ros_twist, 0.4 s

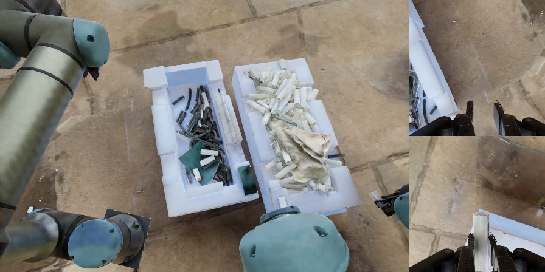R 272 -504 303, -1 0 -100, -67 75 1, 19. L 445 430 454, 0 0 -100, 2 100 0, 30. Camera 107 15 1056, 33 7 -94, 20 -98 0

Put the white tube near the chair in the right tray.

right_twist: {linear: {x: 0.114, y: 0.252, z: 0.002}, angular: {x: -0.01, y: 0.00, z: -0.13}}
right_gripper: {position: 0.000}
left_twist: {linear: {x: 0.000, y: 0.000, z: 0.000}, angular: {x: 0.00, y: 0.00, z: 0.00}}
left_gripper: {position: 0.029}
